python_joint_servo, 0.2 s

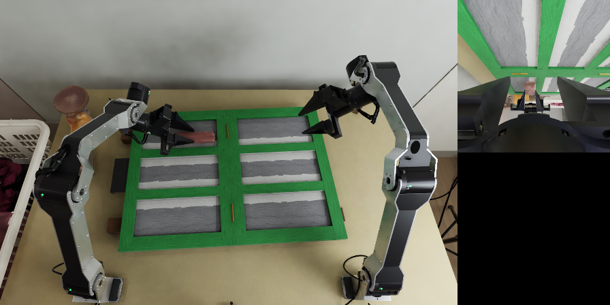R joints 2 129 120 -83 -46 -93, 428 -211 153, -4 70 -71, -100 -5 0, 60. L joints -8 124 90 -37 53 67, 424 126 87, 4 -82 -57, 100 5 0, 38. Camera -1 15 810, 45 -1 -89, 0 -100 1
right.servo_j([0.041, 2.245, 2.095, -1.446, -0.807, -1.622])
right.gripper.move(0.060)
left.servo_j([-0.134, 2.162, 1.567, -0.646, 0.932, 1.170])
left.gripper.move(0.038)

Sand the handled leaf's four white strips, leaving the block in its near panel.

left.servo_j([-0.148, 2.096, 1.463, -0.597, 0.923, 1.158])
left.gripper.move(0.000)
